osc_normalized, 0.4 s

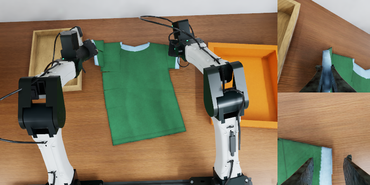R 560 -167 28, 53 -7 -84, -14 -99 -1, 34. L 566 208 65, 74 -23 -63, 15 -86 49, 11. Camera 15 10 903, 37 1 -93, -3 -100 -2

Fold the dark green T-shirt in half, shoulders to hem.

[-0.001, 0.000, -0.002, 0.012, 0.008, -0.001, 0.31, 0.000, 0.000, 0.000, 0.000, 0.000, 0.000, 1.00]
